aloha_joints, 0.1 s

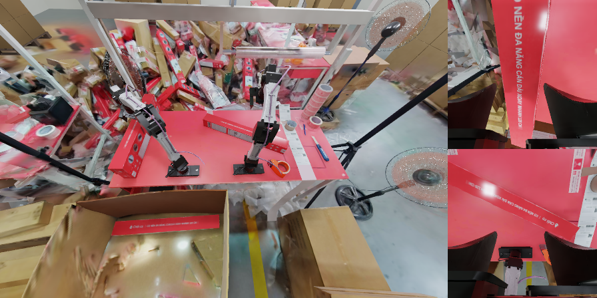R joints -12 85 111 -86 -6 -9, 276 -266 325, 50 0 -86, -2 -100 -1, 87. L joints 46 111 108 -63 4 50, 297 545 192, 34 24 -91, -4 -96 -27, 87. Camera -415 1 902, 55 -6 -83, -5 -100 3
[0.798, 1.934, 1.888, -1.104, 0.076, 0.871, 1.00, -0.209, 1.476, 1.931, -1.506, -0.099, -0.161, 1.00]

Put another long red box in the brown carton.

[0.797, 1.925, 1.848, -1.077, 0.080, 0.865, 1.00, -0.209, 1.476, 1.931, -1.506, -0.099, -0.161, 1.00]
